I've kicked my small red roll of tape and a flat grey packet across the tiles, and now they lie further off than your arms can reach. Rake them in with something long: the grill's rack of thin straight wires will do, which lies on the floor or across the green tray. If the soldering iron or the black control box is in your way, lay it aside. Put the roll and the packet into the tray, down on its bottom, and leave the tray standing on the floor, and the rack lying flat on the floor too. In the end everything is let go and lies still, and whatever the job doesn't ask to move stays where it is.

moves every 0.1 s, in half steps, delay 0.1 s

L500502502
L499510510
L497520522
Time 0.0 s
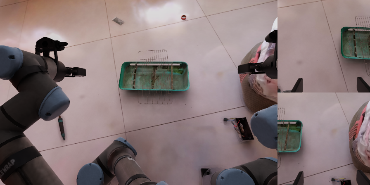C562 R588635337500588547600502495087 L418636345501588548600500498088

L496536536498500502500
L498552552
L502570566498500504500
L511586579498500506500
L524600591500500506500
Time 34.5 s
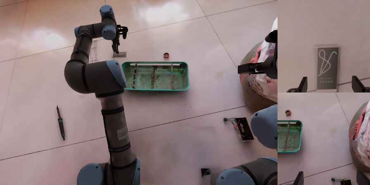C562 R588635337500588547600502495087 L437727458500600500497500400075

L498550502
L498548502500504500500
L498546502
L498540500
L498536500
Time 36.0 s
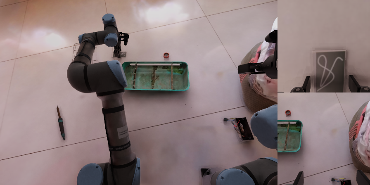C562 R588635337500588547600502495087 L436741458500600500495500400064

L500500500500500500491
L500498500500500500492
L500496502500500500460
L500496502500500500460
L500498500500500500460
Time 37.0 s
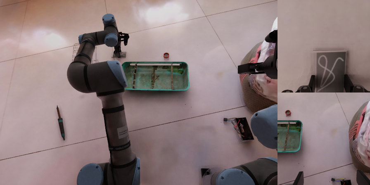C562 R588635337500588547600502495087 L436741458500600500495500400050

L500458502
L500460502
L500468500
L500478500
L500486500
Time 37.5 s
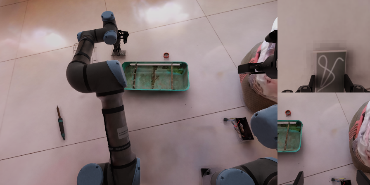C562 R588635337500588547600502495087 L436736458500600499495499400050

L500492500
L500494500
hold
hold
hold
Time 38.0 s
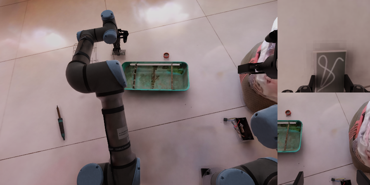C562 R588635337500588547600502495087 L436734458500600500495500400050

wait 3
L520494493
L574474469
L650444430
L726414376500502500490
L697424388
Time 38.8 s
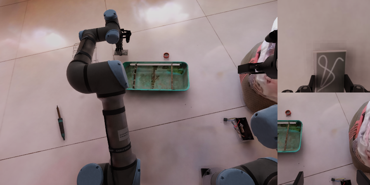C562 R588635337500588547600502495087 L444732455500600500495500400050

L736410340
L674434374
L707422326
L655442363
L678434318500502500490
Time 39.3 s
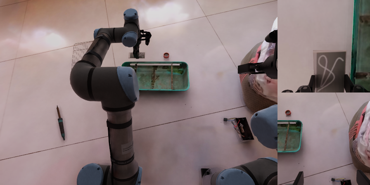C562 R588635337500588547600502495087 L476719434500600500494500400050

L633452357
L642450324
L634454317
L613462336
L580472378
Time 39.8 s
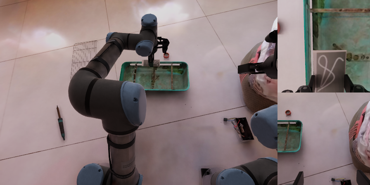C562 R588635337500588547600502495087 L498711409500600500493500400050

L549484423
L525492458
L513496481
L505498492
L502498496
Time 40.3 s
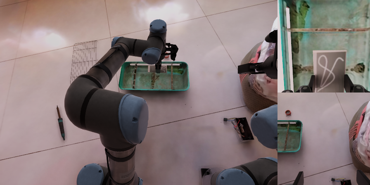C562 R588635337500588547600502495087 L506709397500600500493500400050

L502500500
L500500500
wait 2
L500540504500502500490
L505624508
L506706502
L506728496
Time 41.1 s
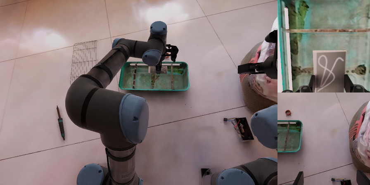C562 R588635337500588547600502495087 L507713397500600500493500400050

L503682492
L501622492
L499568492
L500536496
L500518496
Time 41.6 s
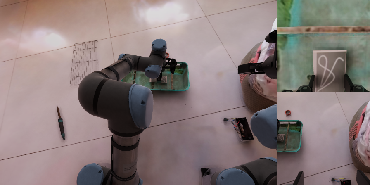C562 R588635337500588547600502495087 L507737396500600500492500400050

L500510498
L500506498
hold
hold
hold
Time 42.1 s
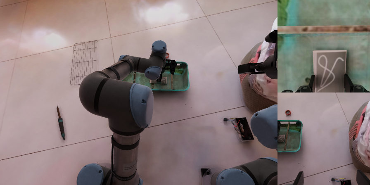C562 R588635337500588547600502495087 L507739396500600500492500400050

hold
L500498500500502500517
L500498500500502500516
L500498500500502500517
L500498502500500500517
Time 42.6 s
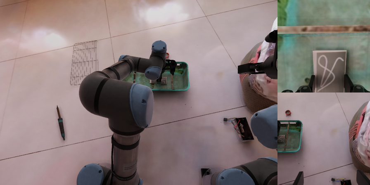C562 R588635337500588547600502495087 L507739396500600500492500400052

L500496502500500500513
L500494502
L500484502
L500472502
L500462502
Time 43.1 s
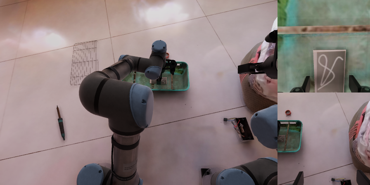C562 R588635337500588547600502495087 L507739396500600499491499400067

L500456500
L500452500
L500450500
L500456500
L500456500
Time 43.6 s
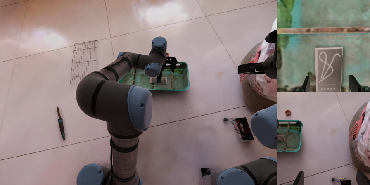C562 R588635337500588547600502495087 L507732396500600499491499400067

L500456500
L500454500
L500452500
L500450500
L500450500
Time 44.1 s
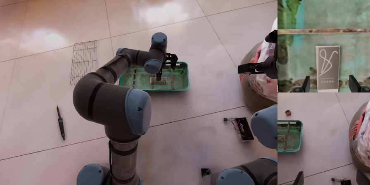C562 R588635337500588547600502495087 L507726396500600499491499400067

L500448500
L500458500
L500470502
L500480502
L500490502
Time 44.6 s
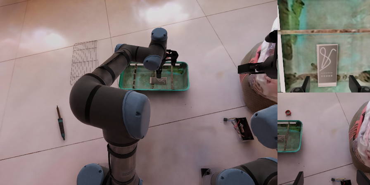C562 R588635337500588547600502495087 L507719396500600499491499400067

L500494500
hold
L503498508
L508498528
L518500557
L528504590500502500500
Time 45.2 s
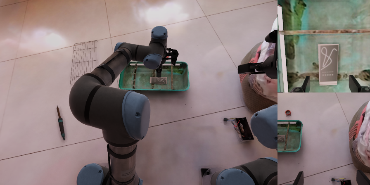C562 R588635337500588547600502495087 L508717397500600500491500400067

L536508622500504500500
L546512647
L551520663500506500500
L554528671500508500500
L554536669500508500500
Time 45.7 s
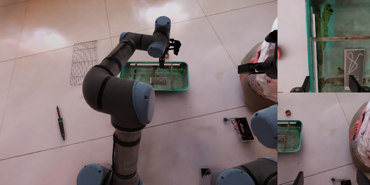C562 R588635337500588547600502495087 L513718416500600500490500401067

L551542661500508500500
L546548645500508500500
L541550626500506500500
L533548602
L527544578498504500500
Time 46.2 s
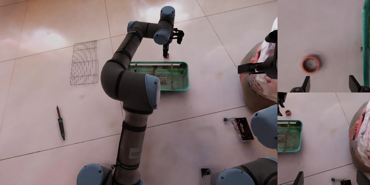C562 R588635337500588547600502495087 L521723440500600500486500401067

L520536555
L512526533
L507518520
L503512510
L502510504
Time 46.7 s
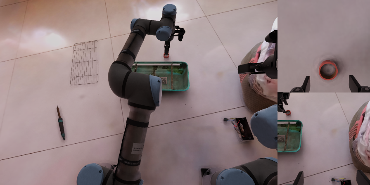C562 R588635337500588547600502495087 L523727448500600500485500401067

L500508502
L500508500
L500506500
L500504500
hold
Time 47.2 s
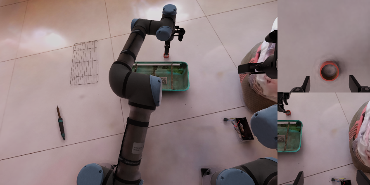C562 R588635337500588547600502495087 L524728448500600500484500401067

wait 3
L498512498
L496524498
L494534496
L494540498
L492542499
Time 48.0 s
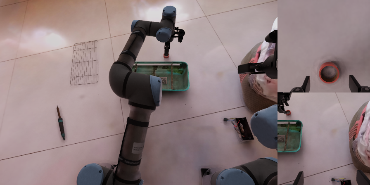C562 R588635337500588547600502495087 L523731448500600499484499401067

L494536498
L494536498
L496536498
L498530498
L498526500
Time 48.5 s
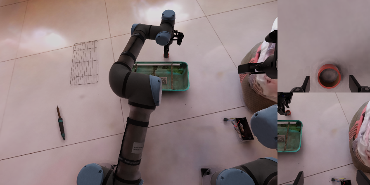C562 R588635337500588547600502495087 L523736448500600500484500401067

L498522500
L498516500500500500460
L500512500500500500460
L500508500500500500460
L500506500
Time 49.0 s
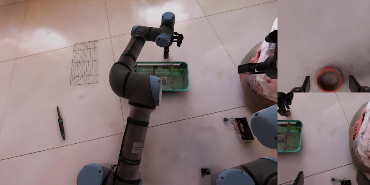C562 R588635337500588547600502495087 L523739448500600500484500401059

L500504500500500500460
L500502500500500500462
L500502500500500500462
L500502498500500500462
L500498498
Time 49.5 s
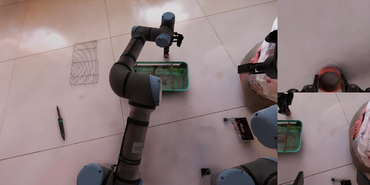C562 R588635337500588547600502495087 L523739448500600500484500401039

L500494498
L500482498
L500470498
L500458498
L500448502
L500448504
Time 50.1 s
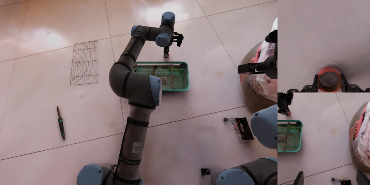C562 R588635337500588547600502495087 L522738447500600499484499401039

L500460502
L500470502
L500478502
L500484502
L500486502
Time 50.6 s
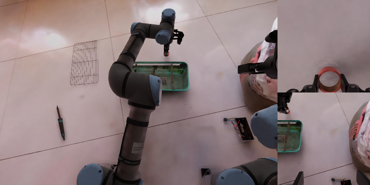C562 R588635337500588547600502495087 L522734447500600499484499401039

L500488502
L500490502
L500492502
L500496502
hold
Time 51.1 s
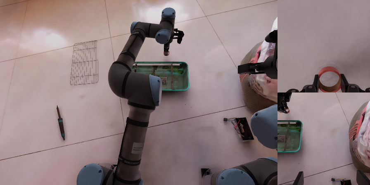C562 R588635337500588547600502495087 L523732448500600500484500401039

hold
hold
L496500498
L485492491
L469478480
L448462467500498500490
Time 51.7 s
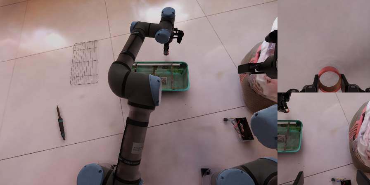C562 R588635337500588547600502495087 L522731448500600500484500401039

L426448449500496500490
L409438430
L394432409500494500490
L382432388500494500490
L377434368500494500490
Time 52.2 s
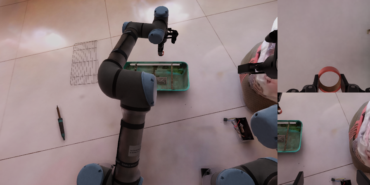C562 R588635337500588547600502495087 L511723440500600500486500401039

L376440350500494500490
L379450338500494500490
L386460331500494500490
L399472334500494500490
L414480347
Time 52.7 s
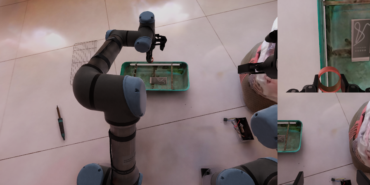C562 R588635337500588547600502495087 L492714418500600500489500401039

L431488368
L449494401
L467498434
L481502461
L491502479
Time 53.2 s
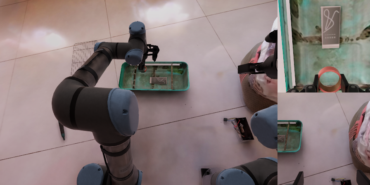C562 R588635337500588547600502495087 L482712400500600500491500400039

L495502490
L498502494
hold
hold
hold
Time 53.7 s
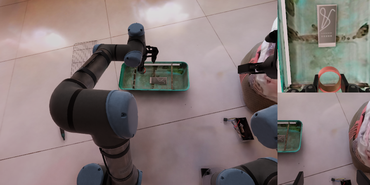C562 R588635337500588547600502495087 L482712398500600500491500400039

hold
L502534504
L502604506500498500490
L500672502
L500690496
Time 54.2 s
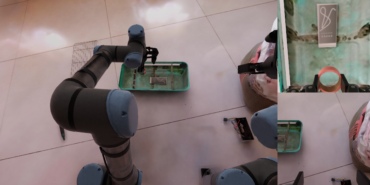C562 R588635337500588547600502495087 L482716399500600500491500400039

L500654494
L499602492
L500558494
L500530496
L500516498
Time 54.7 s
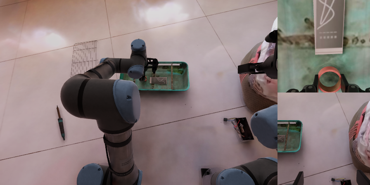C562 R588635337500588547600502495087 L481736398500600500492500400039

L500508500
L500504500
hold
hold
L500498500500498500528
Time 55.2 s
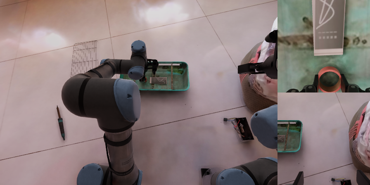C562 R588635337500588547600502495087 L481738398500600500492500400039

L500498500500498500528
L500500500500498500528
L500500500500500500528
L500498502500500500522
L500496500500500500506
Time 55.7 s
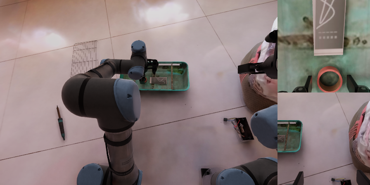C562 R588635337500588547600502495087 L481738398500600500493500400063

L500484500
L500472500
L500462500
L500454502
L500452500
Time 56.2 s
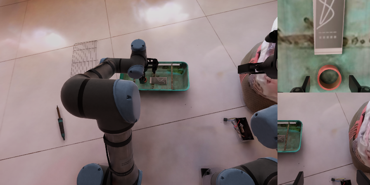C562 R588635337500588547600502495087 L481736398500600499493499400067

L500450500
L500454500
L500454500500500500522
L500454500500500500522
L500452500500500500522
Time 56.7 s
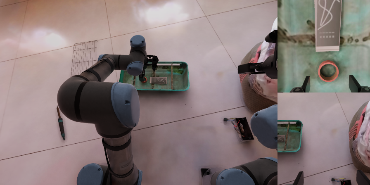C562 R588635337500588547600502495087 L481729398500600499493499400067

L500450500502500500521
L500448502502500500507
L500448502
L500448502
L500460500
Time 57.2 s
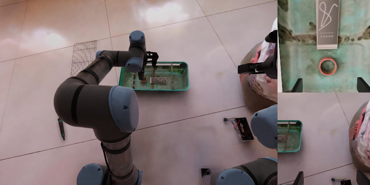C562 R588635337500588547600502495087 L481722398500600500493500400088

L500460500
L500458500
L500454500
L500452500
L500450500
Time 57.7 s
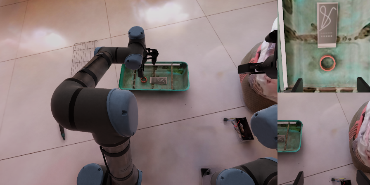C562 R588635337500588547600502495087 L481715398500600500493500400088

L500450500
L500448500
L500460500
L500470500
L500482500
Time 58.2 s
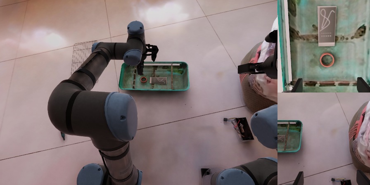C562 R588635337500588547600502495087 L481708398500600500493500400088

L500490500
L500494500
hold
hold
hold
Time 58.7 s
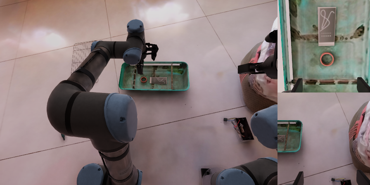C562 R588635337500588547600502495087 L481707398500600500493500400088

hold
hold
hold
hold
hold
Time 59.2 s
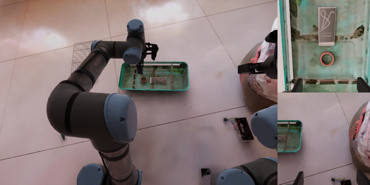C562 R588635337500588547600502495087 L481706398500600500493500400088

hold
hold
hold
hold
hold
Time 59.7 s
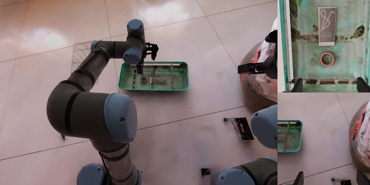C562 R588635337500588547600502495087 L481706398500600500493500400088

hold
hold
hold
hold
hold
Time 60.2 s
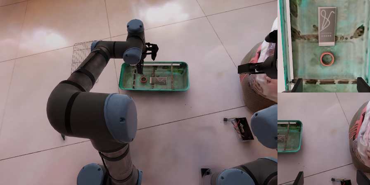C562 R588635337500588547600502495087 L481706398500600500493500400088

done
